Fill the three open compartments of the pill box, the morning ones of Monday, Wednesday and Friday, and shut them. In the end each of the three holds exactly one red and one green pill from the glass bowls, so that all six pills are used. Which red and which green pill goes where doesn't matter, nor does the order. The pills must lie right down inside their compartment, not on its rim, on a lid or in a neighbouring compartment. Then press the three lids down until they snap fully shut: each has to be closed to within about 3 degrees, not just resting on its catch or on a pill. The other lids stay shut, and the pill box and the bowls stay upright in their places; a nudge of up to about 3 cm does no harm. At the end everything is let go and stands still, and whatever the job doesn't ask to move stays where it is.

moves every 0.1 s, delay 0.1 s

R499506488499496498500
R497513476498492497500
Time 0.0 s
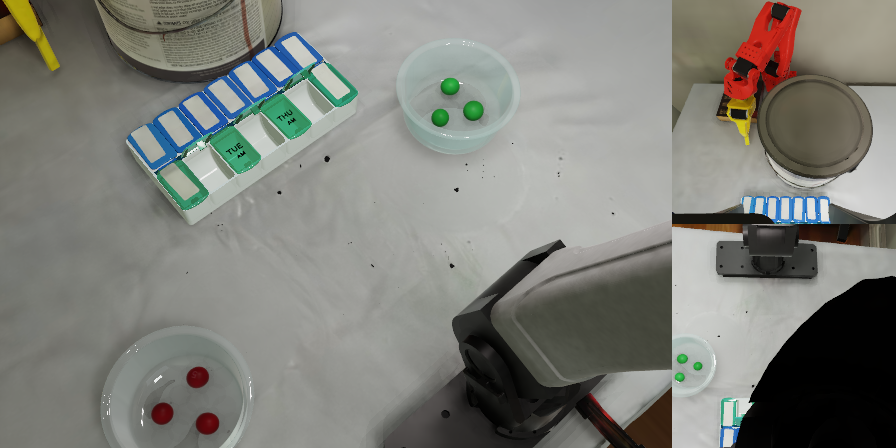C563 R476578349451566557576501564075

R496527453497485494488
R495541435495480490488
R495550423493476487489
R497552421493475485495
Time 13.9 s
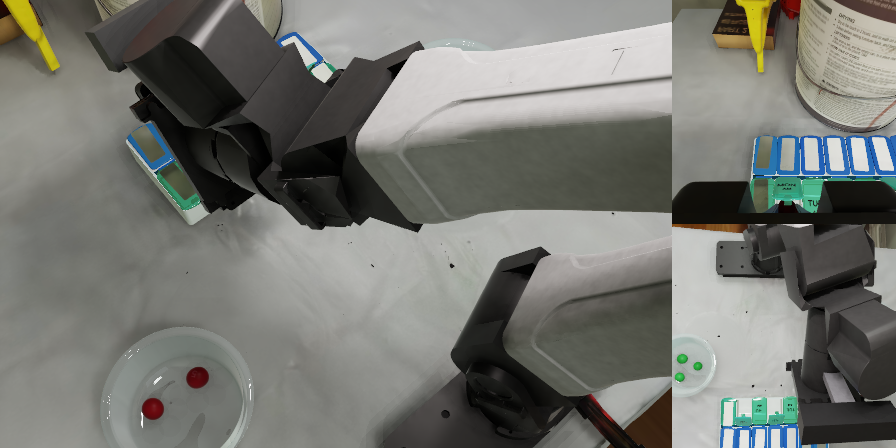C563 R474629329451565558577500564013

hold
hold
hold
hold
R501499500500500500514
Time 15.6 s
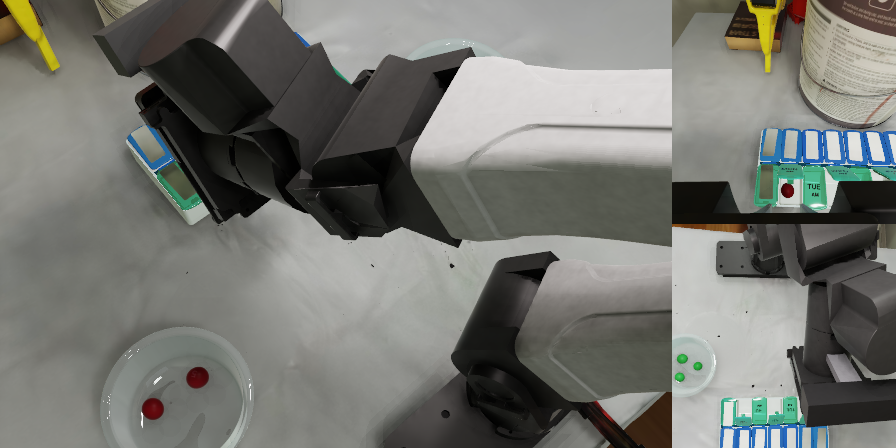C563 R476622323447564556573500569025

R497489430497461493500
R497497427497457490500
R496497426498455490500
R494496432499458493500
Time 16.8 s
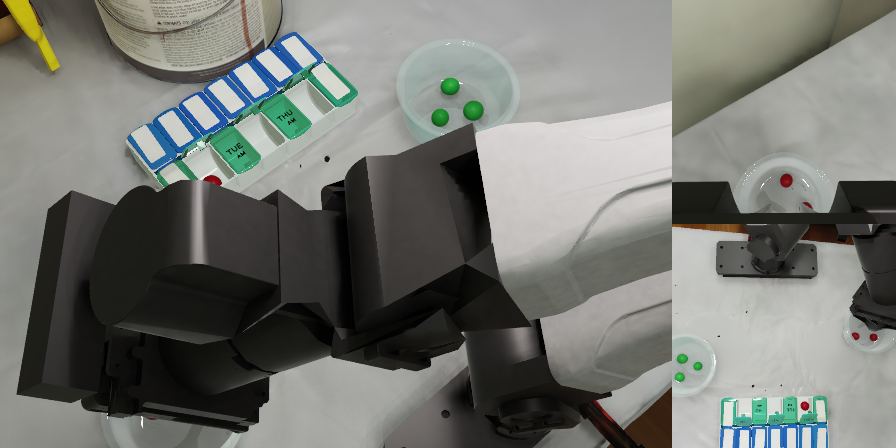C563 R472624282431573498498501600025

R493498498
R495499498
R495499498
R496499499
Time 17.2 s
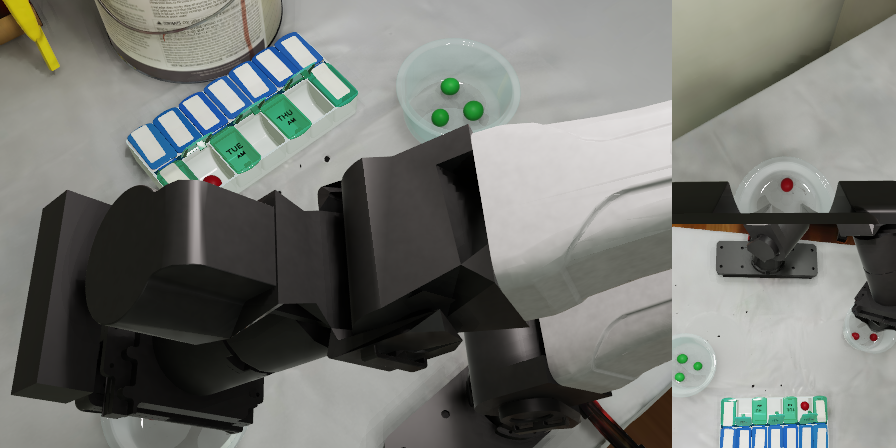C563 R471624282430572498498501600025

R497499499
R498499500
hold
hold
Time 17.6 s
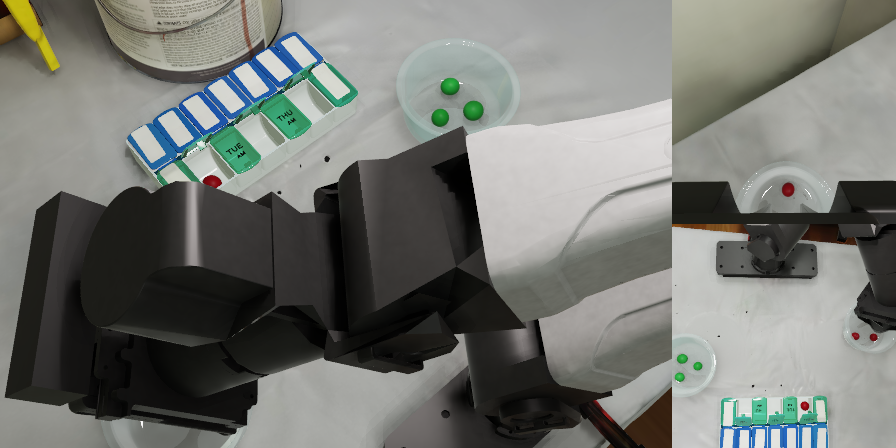C563 R470624281430571498497501600025

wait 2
R497509501500506500506
R493519502500512500507
R492530502500513500505
R491536505500513501500
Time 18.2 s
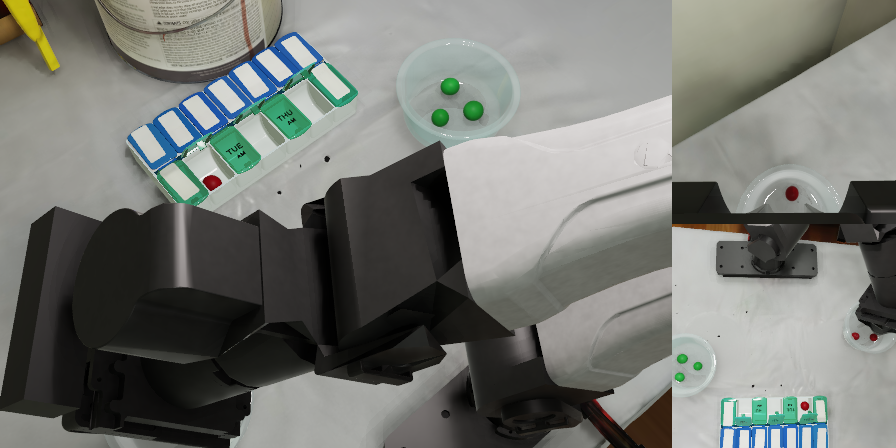C563 R469627280431572499499501600032

R490526507500511503500
R487515506500508506500
R486504504500506507500
R493506503500504504500
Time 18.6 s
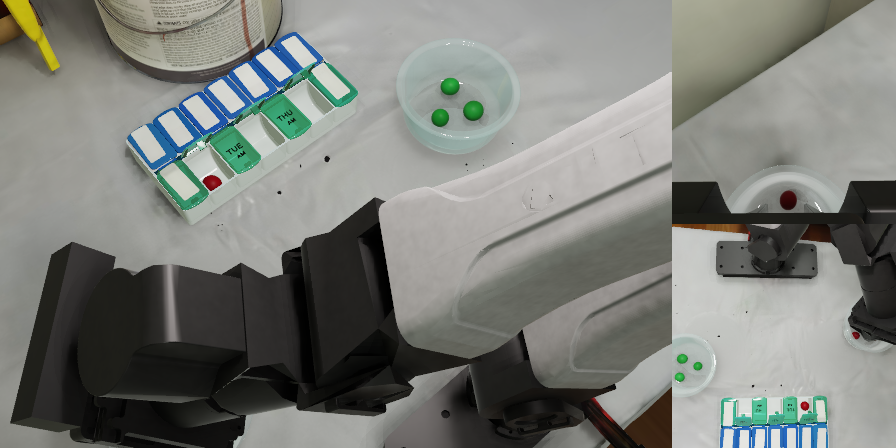C563 R468637281431573504506500600032

R496504503501504502500
R500504504501503500500
R503504504501503499500
R504504505501503499500
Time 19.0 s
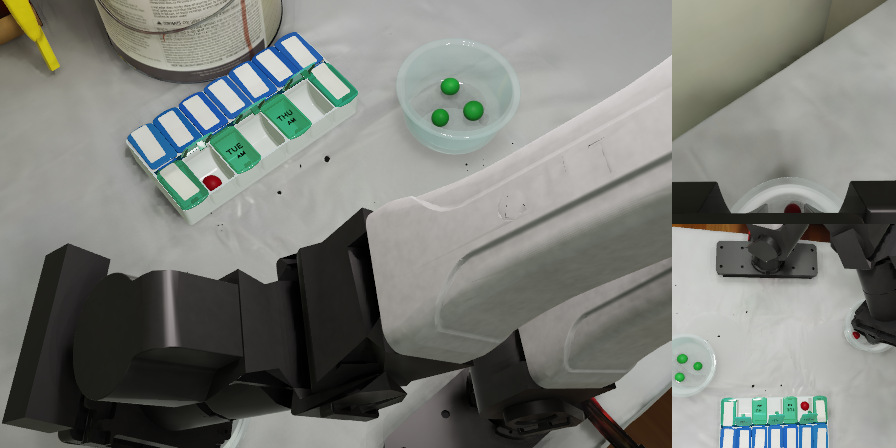C563 R465637281429570504506501600032

R504504505501503499500
R504504505501503499500
R505504504501503499500
R505504504501503498500
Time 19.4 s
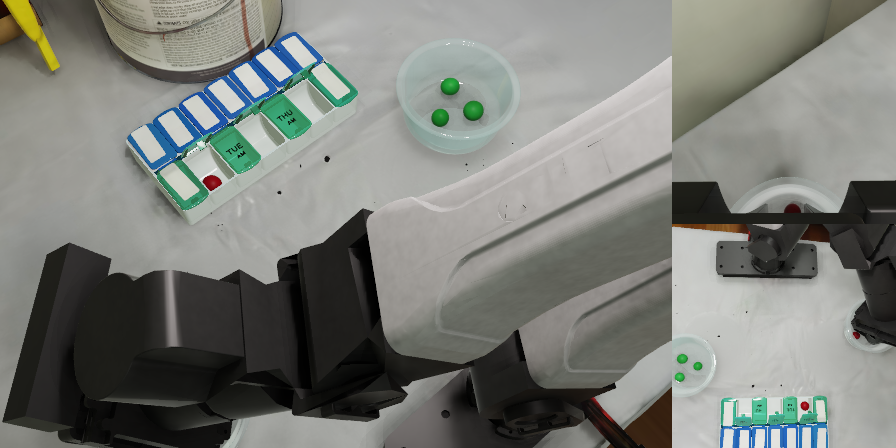C563 R465637281428570504507502600032

R505504504501502498500
R504504502
R504503501
R504503500
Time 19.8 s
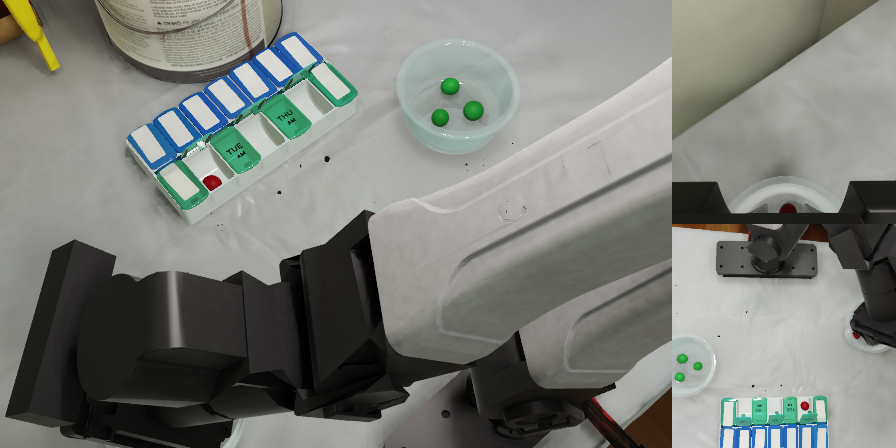C563 R465637282428569506509501600032

R504503500
R504503500
R504503500
R504503500
R504503500
R504503500
R503503499
R503503500
R503503500
R503503500
R504504500
R505505501
R505505501
R505505501
R504505501500500498476
R504506501500500498476
R503504501500500498489
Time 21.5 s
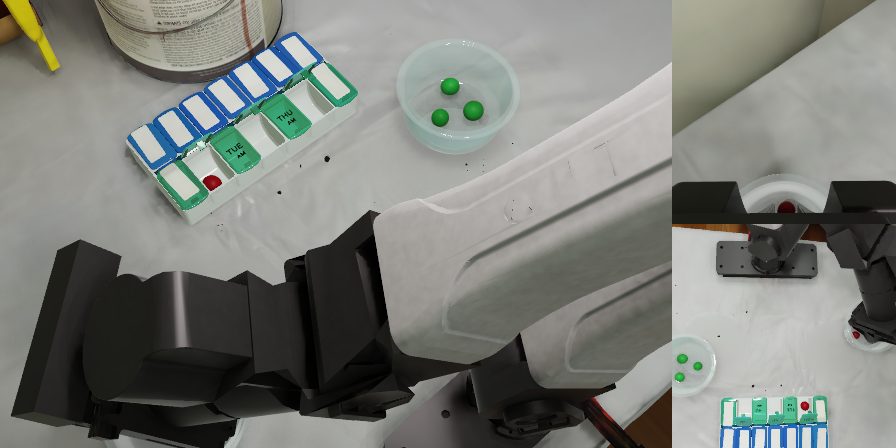C563 R466637282428569506509500600016

R503504500
R503504500
R503504501
R504496500500500498504
R506487500
R508478500
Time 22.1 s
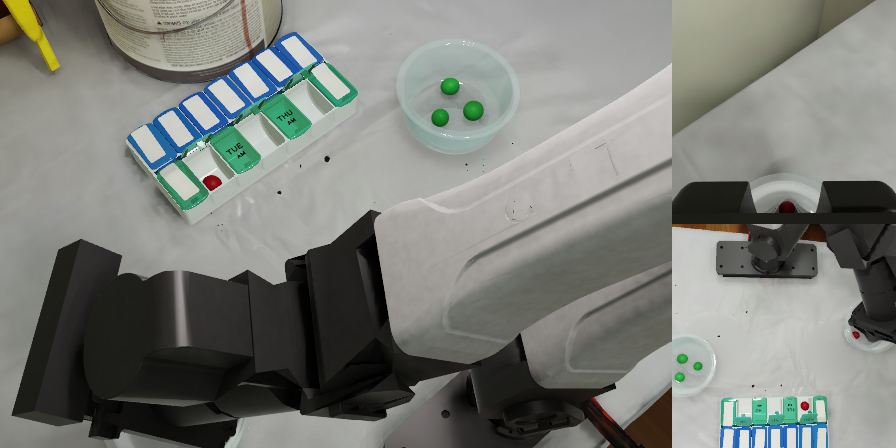C563 R467637282429570506509500600012

R506469499
R503453505500503504500
R499439511499506508500
R501445536500517512500
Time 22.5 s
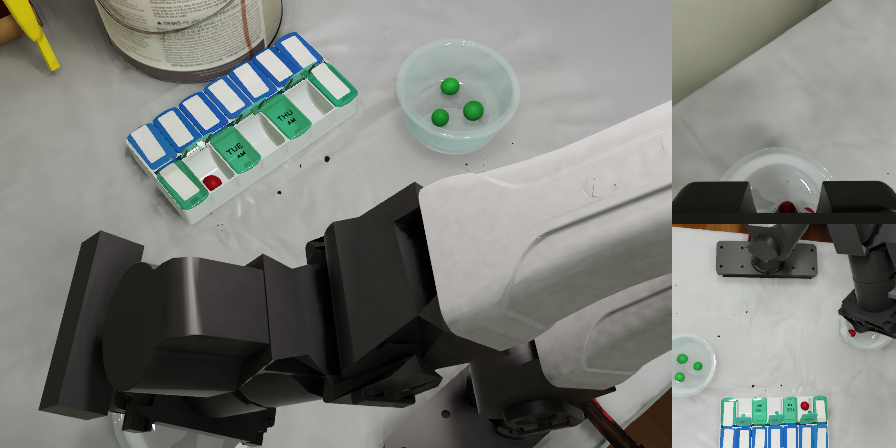C563 R475634283436576508510498599012

R506459558501527512500
R513476572502532510500
R515482574503532509500
R513483573505529510500
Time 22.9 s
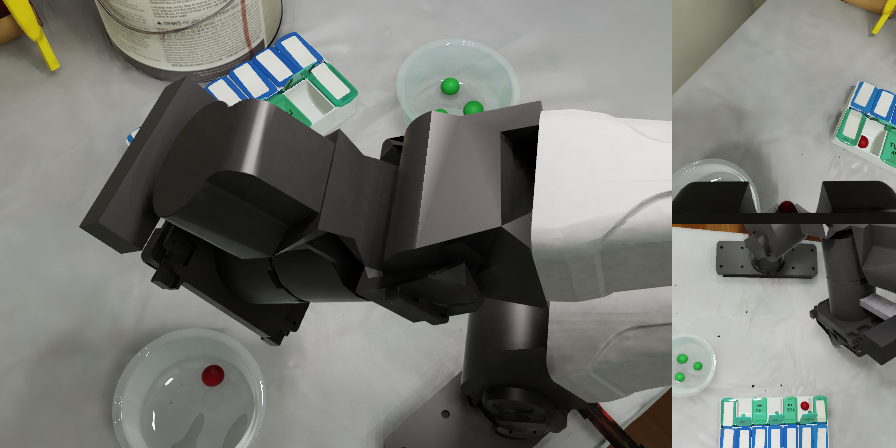C563 R483626306442574533548499588012

R509480574507528511500
R499481570508522512500
R489481568511518514500
R476484556512509514500
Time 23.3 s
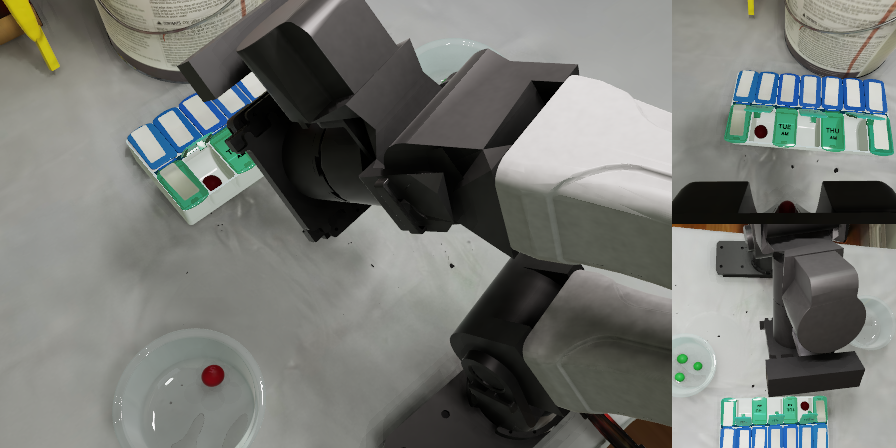C563 R493630322458577547573498568012

R468484548514503515500
R464480540515499515500
R465478535515498515500
R468474532515498514500
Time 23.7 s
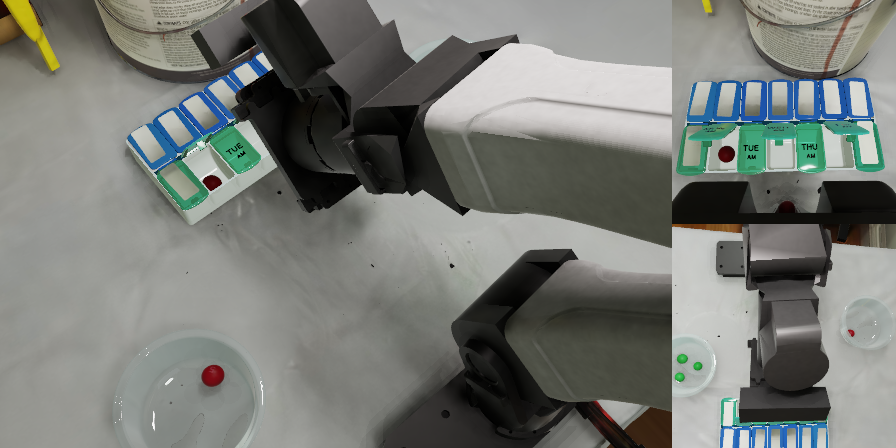C563 R493635329461578549578499562012

R471473529515498514500
R474473526514498512500
R476473524513498512500
R477473522512498511500
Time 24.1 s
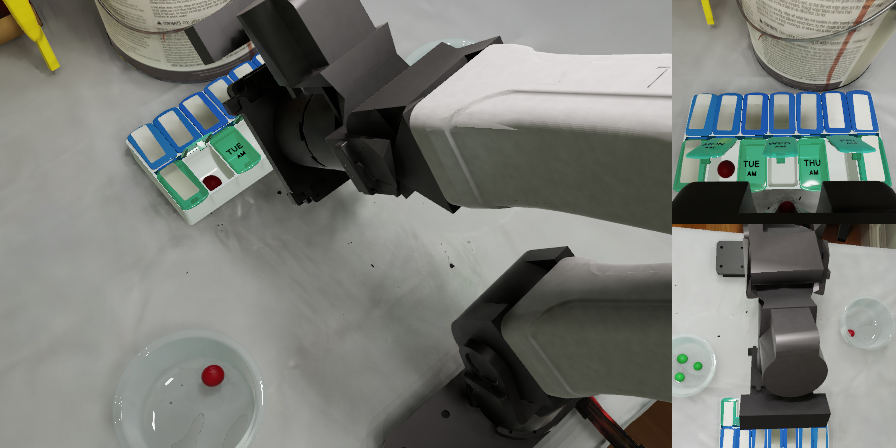C563 R490636332459575551578499563012

R478472521512499511500
R479473521511499510500
R479473520511499510500
R480474519511499510500
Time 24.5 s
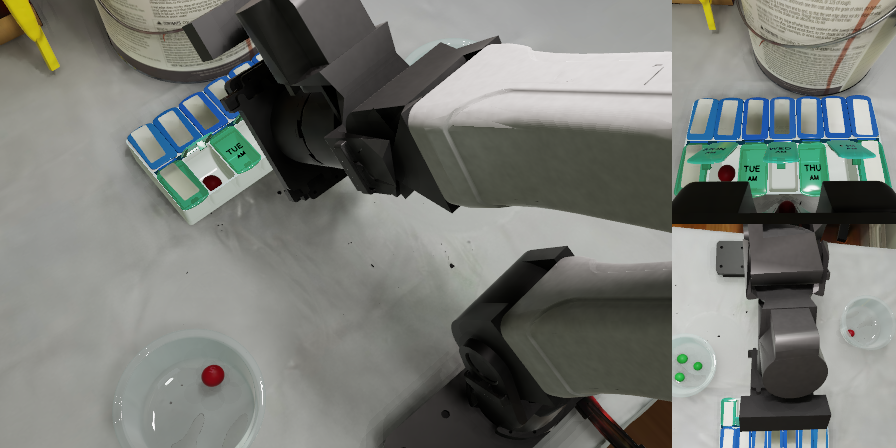C563 R489635333458574553578500563012

R482476517509499509500
R485479515508499507500
R488482512507499506500
R491487508505499504500
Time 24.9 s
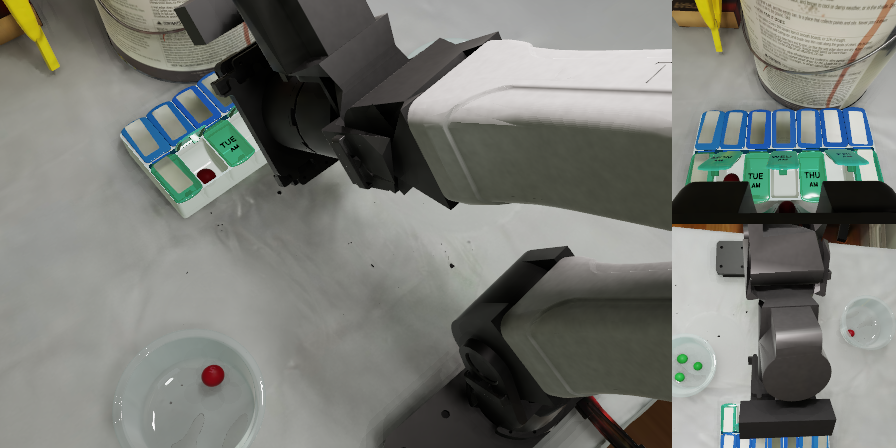C563 R486632336454569556577500563012

R497495503
R501502499
R503505497
R503505497
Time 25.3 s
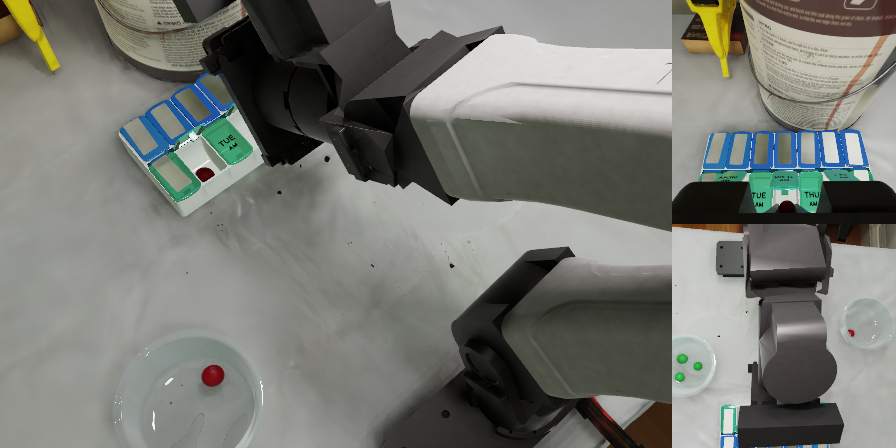C563 R484628338451564559577500564012

R503505497
R503505497
R503505497
R503505497
R502504498
R501502498
hold
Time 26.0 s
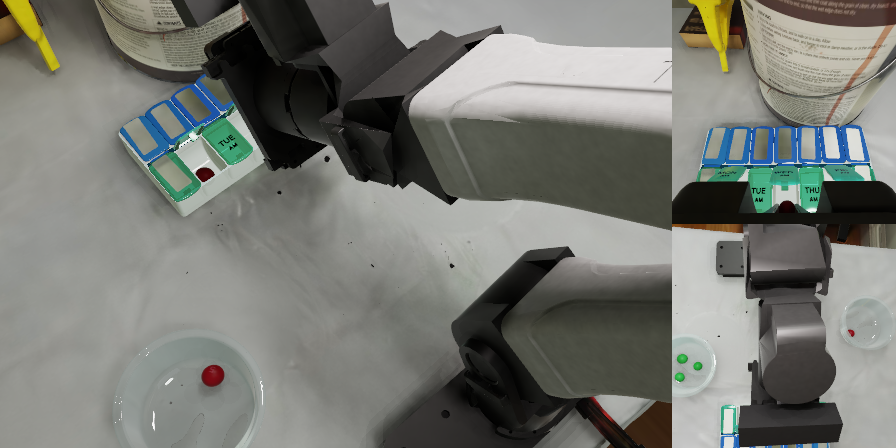C563 R485629338452566558577500564012

hold
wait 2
R498500503
R495500506
R494499508500499501500
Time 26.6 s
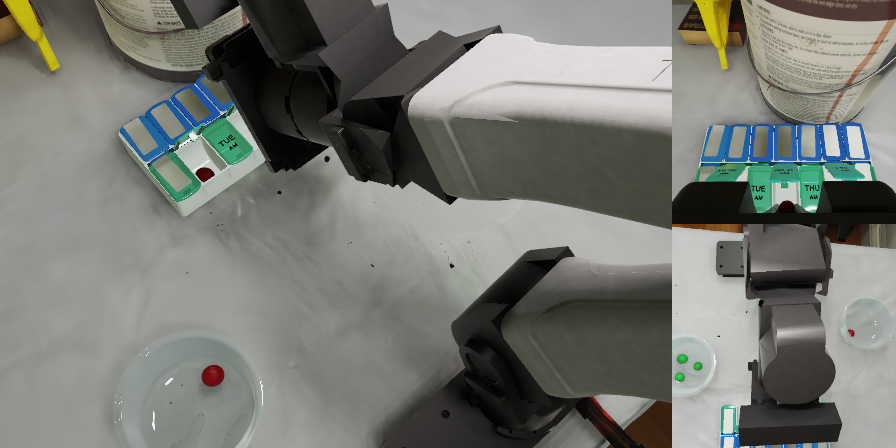C563 R485630337453567557577500564012

R492496509
R492493508503499503500
R493493507503499503500
R494493506503499503500
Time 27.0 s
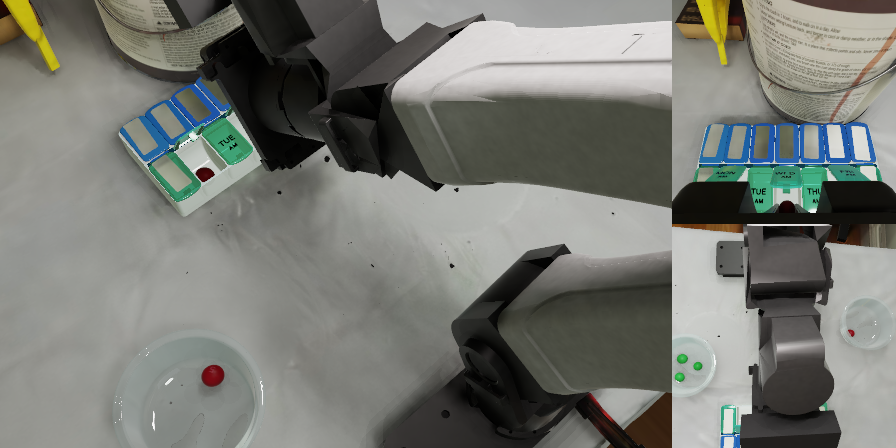C563 R484631338453568556576500565012

R495494506503499502500
R495494506503500502500
R496494506503500502500
R496495505502500502500
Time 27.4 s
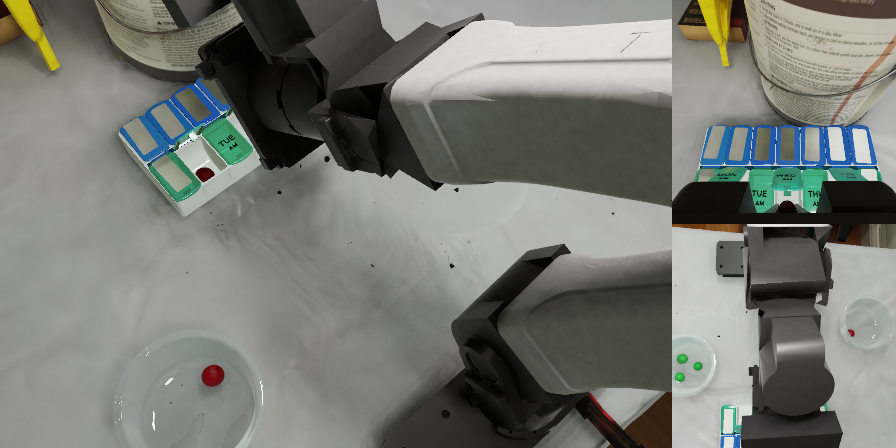C563 R484631338452568556576500565012

R497496504
R499498502
hold
hold
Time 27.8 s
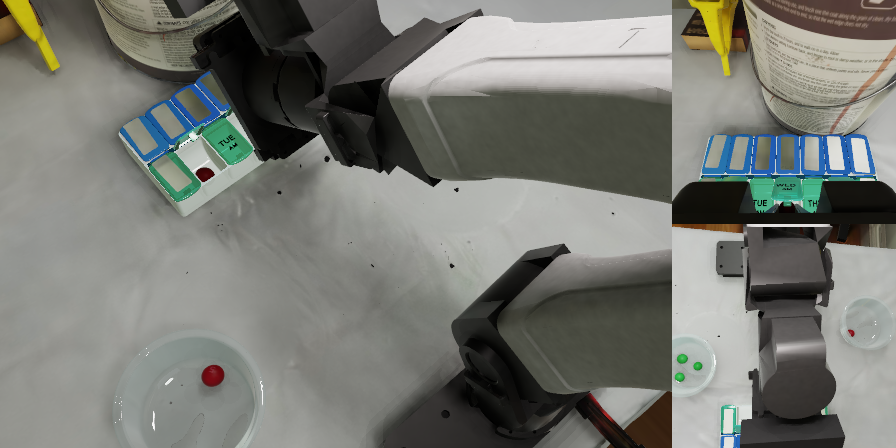C563 R483629339451566557576500565012

hold
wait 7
R501501499500500500514
R501501499500500500514
R501501499500500500511
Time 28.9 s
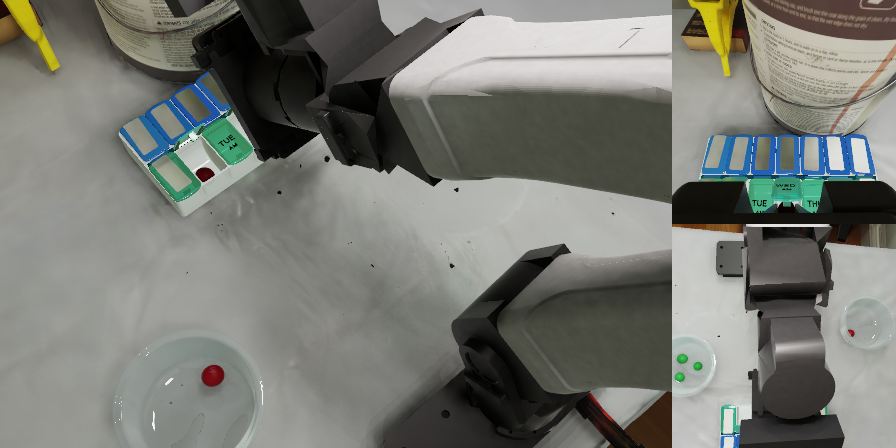C563 R483629339451566557576500565022

hold
hold
hold
hold
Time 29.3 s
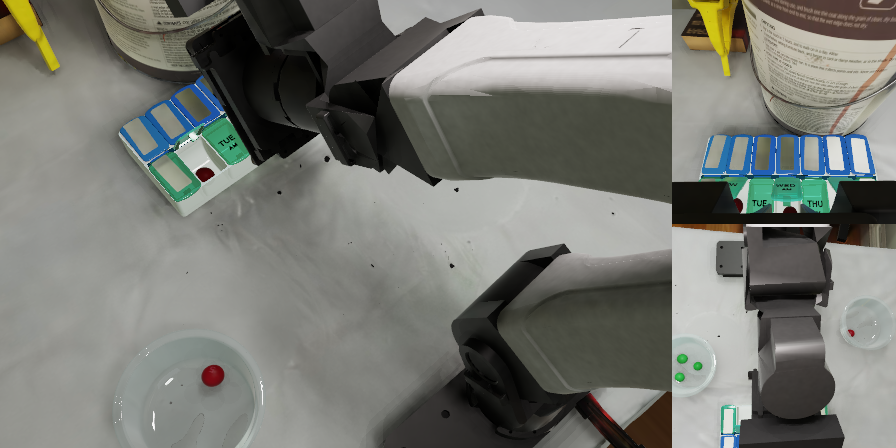C563 R483629339451566557576500565025

hold
R505491493
R510482488
R510476475500490494500
R509478465500479487500
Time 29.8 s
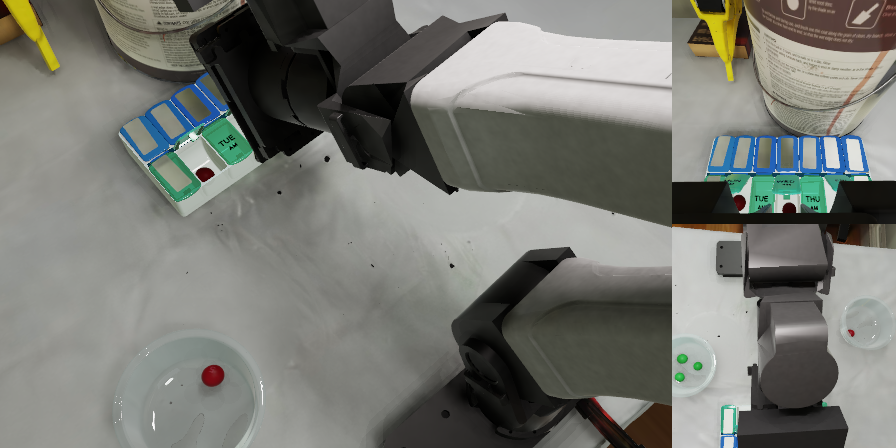C563 R484625338449563559576500565025

R503488460500469480500
R500496457500462476500
R500503457500459473500
R501504457501457473500
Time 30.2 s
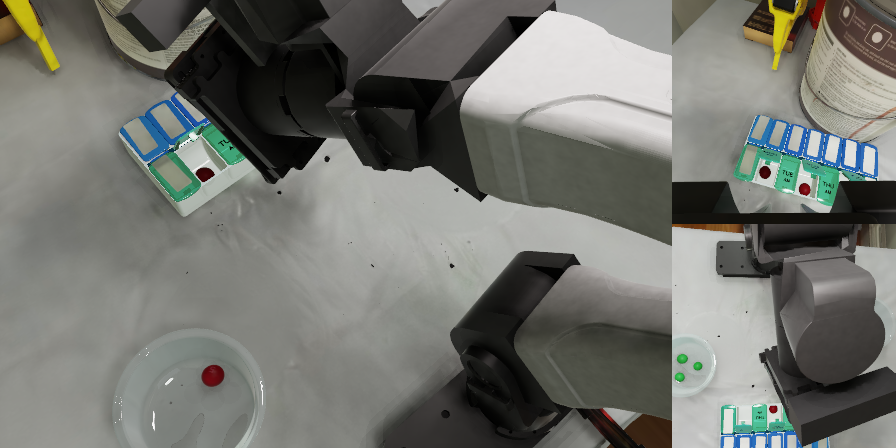C563 R483619328443569545553488584025

R500502459502457473500
R500500460503457474500
R500499462504457474500
R501498463504457475500
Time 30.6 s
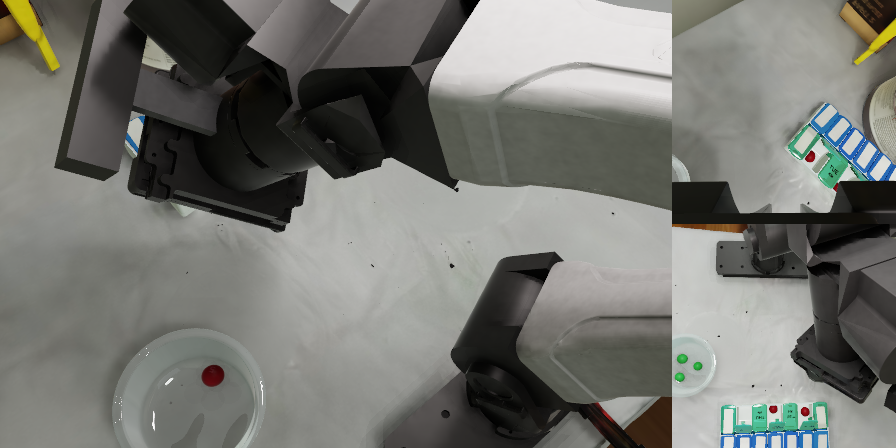C563 R481619315447582522507478597025

R501497465504457475500
R502497465505458475500
R502496466505458476500
R502496467505458476500
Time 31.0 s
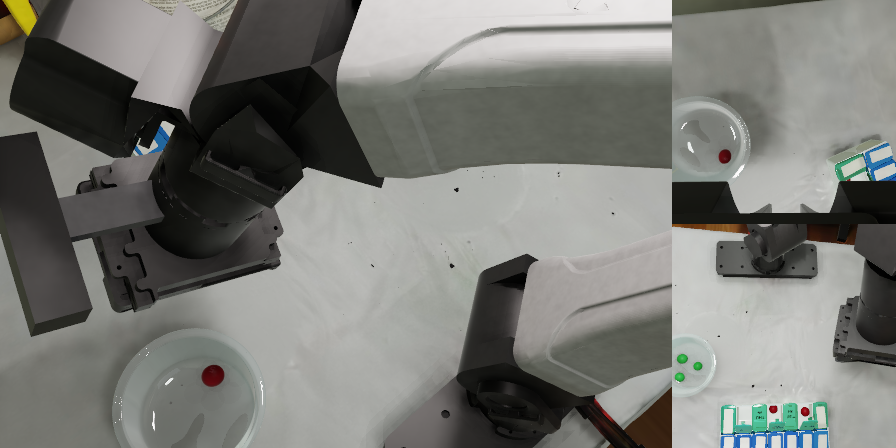C563 R479618303461592504458478588025

R502495470506459476500
R502495470506459476500
R502497473506461478500
R503499477506464480500
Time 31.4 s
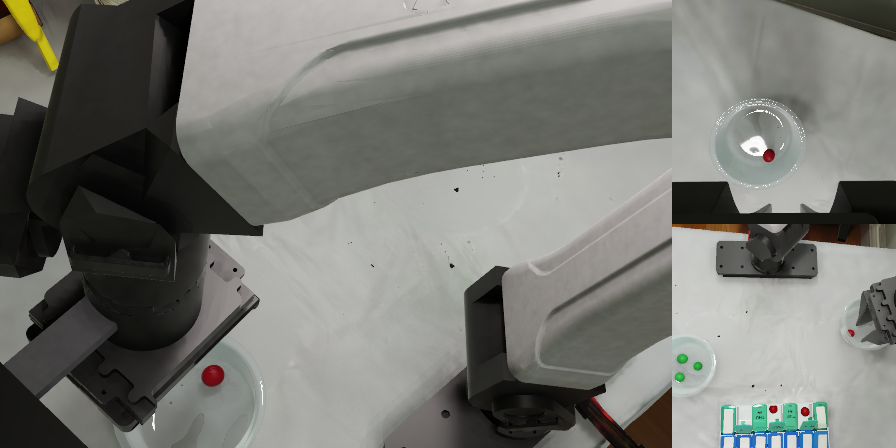C563 R477617291483598494421490560025

R504510487505474485500
R504520494504483490500
R502519501503491494500
R501517502503495496500
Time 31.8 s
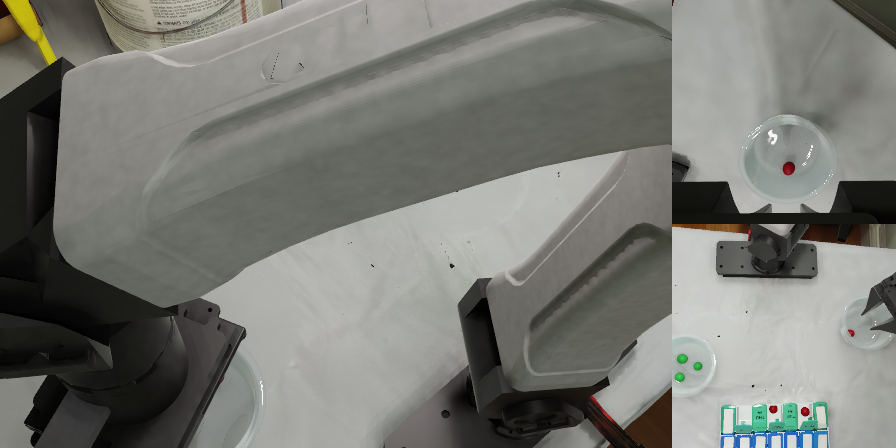C563 R478620286498600494407501537025

R498510502503497499500
R496506502
R497504502
R497502502
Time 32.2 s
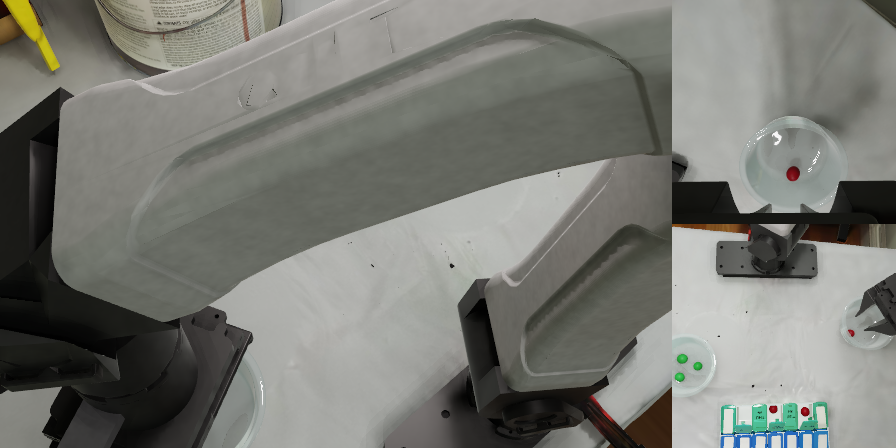C563 R478623286500600494406502535025

R498502502
R499502502
R499502502
R499502502
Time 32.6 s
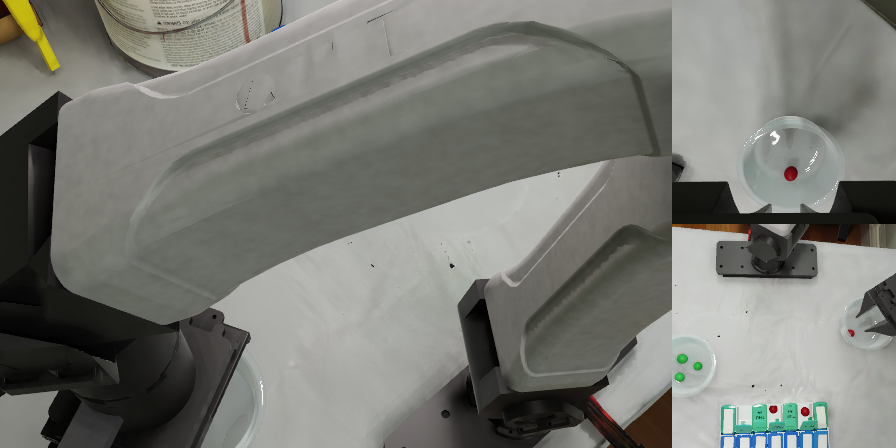C563 R478623286500600496406501535025

hold
hold
hold
hold
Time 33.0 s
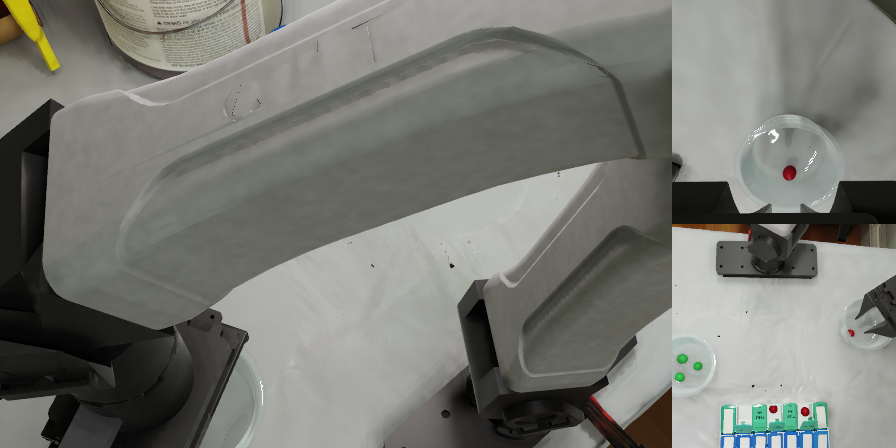C563 R478623287501600497406502534025

R499511503499502500506
R498522506499503500506
R499532507499503500500
R498535506499503500500
R495527503499502503500
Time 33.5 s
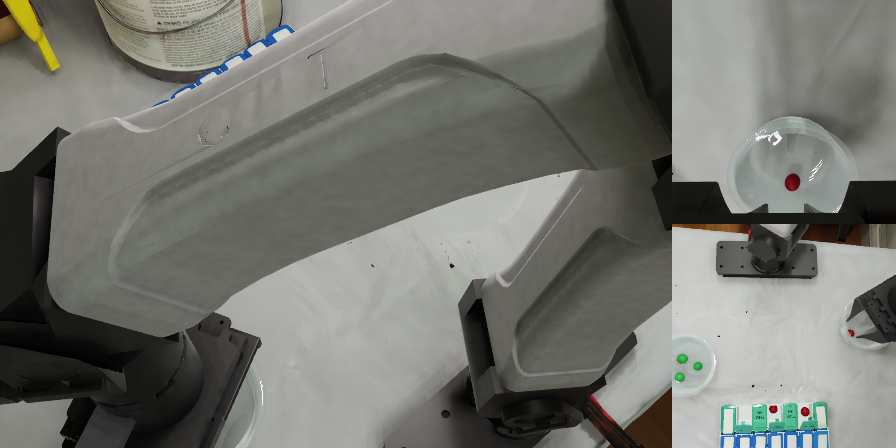C563 R479631288503600497407504536031

R493520501499501503500
R492512501499501504500
R493508501499501503500
R496505501
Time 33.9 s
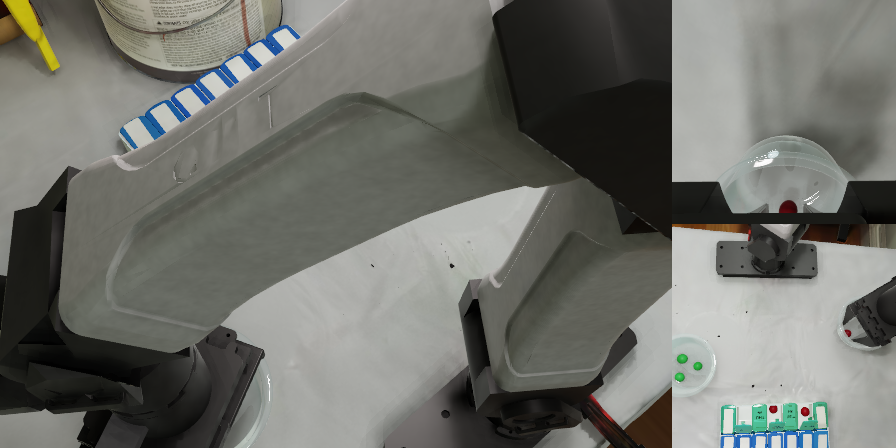C563 R478637289502600497407503536031

R497503501
R498502501
R499502502
R499502502
R499502501
R499502501
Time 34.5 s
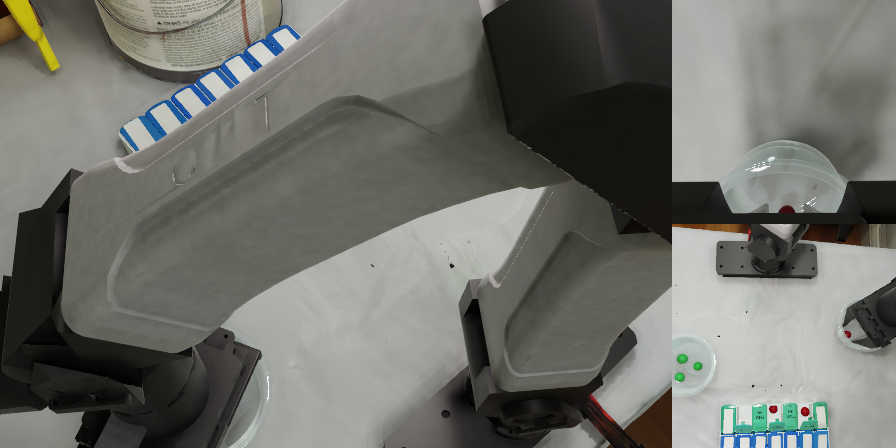C563 R478638289501600497407502536031

hold
hold
hold
hold
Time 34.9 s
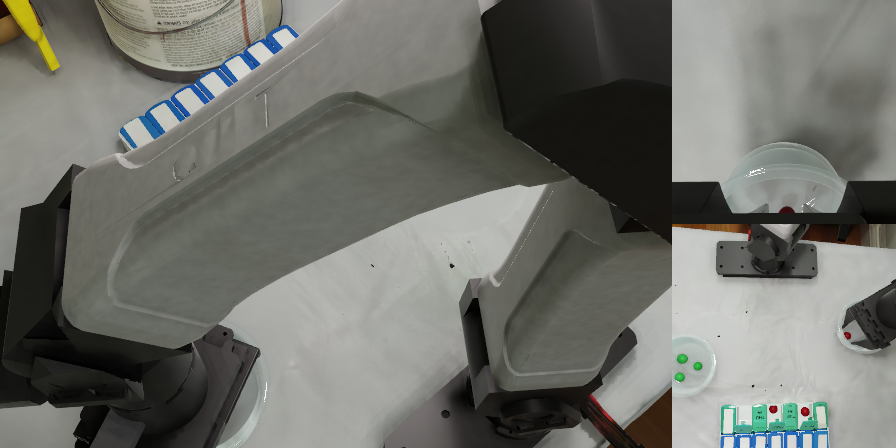C563 R477638289500600497407501537031

R501500501
R501500503500501500500
R501499504500502500500
R502499505500503500500
R502500504
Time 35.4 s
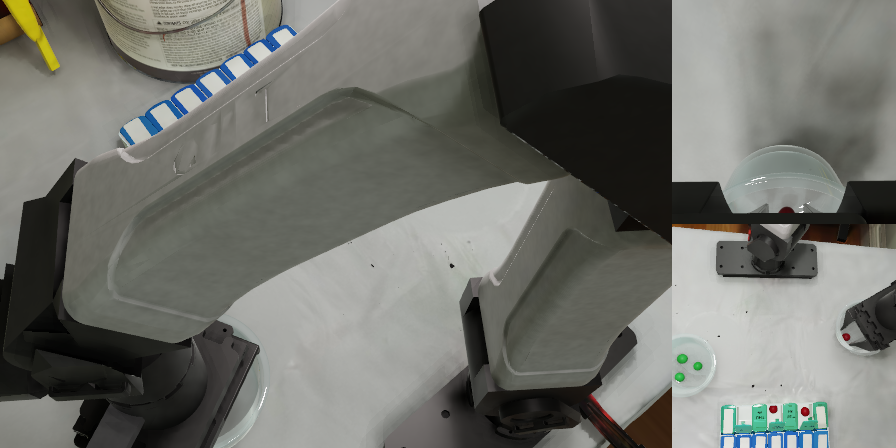C563 R477638290500600497407501538031

R503500504
R503500502
R503500501
R504500501
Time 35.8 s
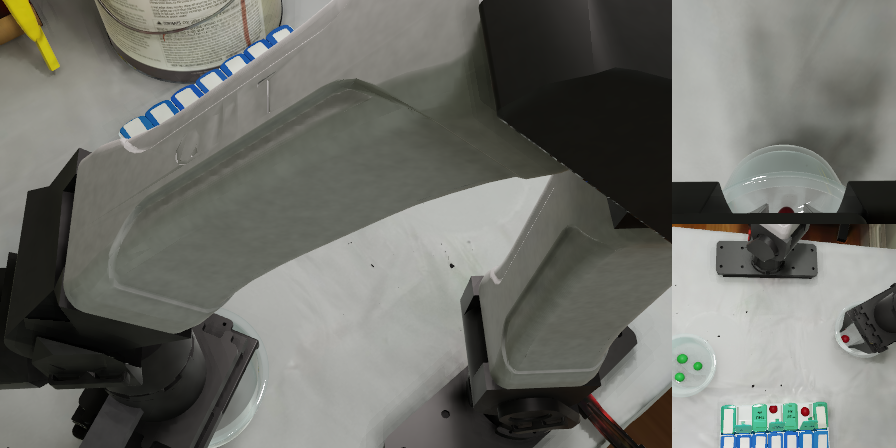C563 R477638291499600497408500539031

R504500501
R504500500
R504500500
R504500500
R504500500
R504500500
R504500500
R504500500
R504500500
R504500500
R504499500500501498491
R504498500500501498491
R505497500
R508497499500501497500
